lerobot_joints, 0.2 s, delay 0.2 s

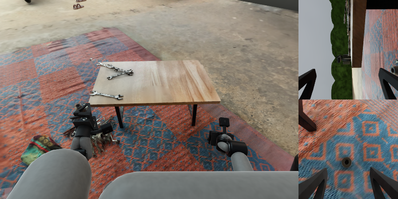R joints 23 11 10 -103 6 37 -2, 474 -301 93, 66 -11 -74, -16 -99 0, 59. L joints 35 42 9 -120 -58 5 15, 481 322 296, 100 3 0, -1 0 -100, 89. Torso joints 77. Base. Camera 64 60 808, 69 0 -72, 0 -100 0
{"right_j1.pos": 23.2, "right_j2.pos": 10.9, "right_j3.pos": 10.4, "right_j4.pos": -103.1, "right_j5.pos": 6.3, "right_j6.pos": 36.9, "right_j7.pos": -2.3, "right_grip.pos": 66, "left_j1.pos": 34.5, "left_j2.pos": 42.0, "left_j3.pos": 8.8, "left_j4.pos": -119.5, "left_j5.pos": -58.4, "left_j6.pos": 5.5, "left_j7.pos": 14.8, "left_grip.pos": 99, "t1.pos": 77.1, "forward.pos": 0.0, "left.pos": 0.0, "turn_left.pos": 0.0}

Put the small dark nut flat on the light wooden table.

{"right_j1.pos": 23.2, "right_j2.pos": 10.9, "right_j3.pos": 10.4, "right_j4.pos": -102.8, "right_j5.pos": 6.3, "right_j6.pos": 36.9, "right_j7.pos": -2.3, "right_grip.pos": 67, "left_j1.pos": 34.5, "left_j2.pos": 41.8, "left_j3.pos": 8.8, "left_j4.pos": -119.5, "left_j5.pos": -58.4, "left_j6.pos": 5.4, "left_j7.pos": 14.8, "left_grip.pos": 99, "t1.pos": 56.0, "forward.pos": -0.1, "left.pos": 0.2, "turn_left.pos": 0.0}
